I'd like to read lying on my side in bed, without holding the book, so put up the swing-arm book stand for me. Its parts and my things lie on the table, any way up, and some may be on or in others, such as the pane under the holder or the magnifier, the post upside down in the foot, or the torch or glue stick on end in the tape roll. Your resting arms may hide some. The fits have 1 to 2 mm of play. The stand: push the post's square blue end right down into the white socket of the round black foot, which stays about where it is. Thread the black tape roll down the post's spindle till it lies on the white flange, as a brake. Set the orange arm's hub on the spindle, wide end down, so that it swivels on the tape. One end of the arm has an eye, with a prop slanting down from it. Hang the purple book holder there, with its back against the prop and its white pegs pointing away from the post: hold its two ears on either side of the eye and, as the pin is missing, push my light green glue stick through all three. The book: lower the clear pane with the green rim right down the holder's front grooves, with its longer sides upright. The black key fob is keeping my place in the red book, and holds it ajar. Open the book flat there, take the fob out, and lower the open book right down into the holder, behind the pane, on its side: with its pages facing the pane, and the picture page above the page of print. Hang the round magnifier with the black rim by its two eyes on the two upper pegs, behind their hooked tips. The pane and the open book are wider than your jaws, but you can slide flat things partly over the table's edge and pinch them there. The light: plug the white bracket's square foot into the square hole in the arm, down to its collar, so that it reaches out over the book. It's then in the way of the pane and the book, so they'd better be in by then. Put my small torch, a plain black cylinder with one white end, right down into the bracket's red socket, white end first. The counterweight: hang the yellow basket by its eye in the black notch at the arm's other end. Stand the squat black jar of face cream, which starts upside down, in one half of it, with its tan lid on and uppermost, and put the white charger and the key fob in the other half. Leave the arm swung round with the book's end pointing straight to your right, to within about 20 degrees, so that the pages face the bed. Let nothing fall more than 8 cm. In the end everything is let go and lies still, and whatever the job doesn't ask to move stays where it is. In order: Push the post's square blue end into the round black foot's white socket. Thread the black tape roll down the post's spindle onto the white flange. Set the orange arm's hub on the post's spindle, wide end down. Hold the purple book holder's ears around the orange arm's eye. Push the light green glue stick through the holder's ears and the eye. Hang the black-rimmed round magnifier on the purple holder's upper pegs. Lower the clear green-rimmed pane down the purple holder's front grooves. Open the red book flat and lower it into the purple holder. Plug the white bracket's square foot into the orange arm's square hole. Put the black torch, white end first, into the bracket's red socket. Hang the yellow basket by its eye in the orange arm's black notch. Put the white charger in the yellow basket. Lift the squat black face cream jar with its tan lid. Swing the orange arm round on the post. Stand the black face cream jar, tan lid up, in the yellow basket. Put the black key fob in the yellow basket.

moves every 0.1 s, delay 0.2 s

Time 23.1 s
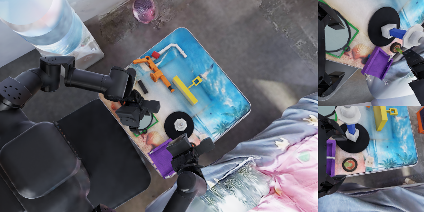C583 R536854247517596521549510414087e491782165 L483860269530577443463454419105e394788315

R506510498493505507500
R504508499494504505500
R502508499495503504500
R501507500496502504500
